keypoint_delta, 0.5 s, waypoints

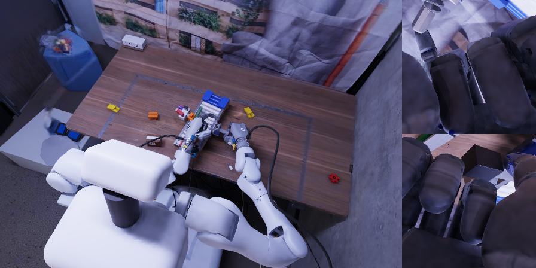R 121 1128 680, -32 89 34, -53 13 -84, 13, tips -45 -153 236, -44 -174 237, -19 -136 143, 4 -133 146, 21 -137 140. L 80 1067 706, 91 30 29, -26 -13 96, 20, tips -79 151 215, -78 179 215, -35 142 113, -14 142 110, 7 145 107. Camera 1221, 0 86 51, 100 0 0

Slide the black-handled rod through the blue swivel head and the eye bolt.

R487501507494502490507499511t500500500i500500500m500500500 L500500500499500504501501496t500500500i500500500m500500500
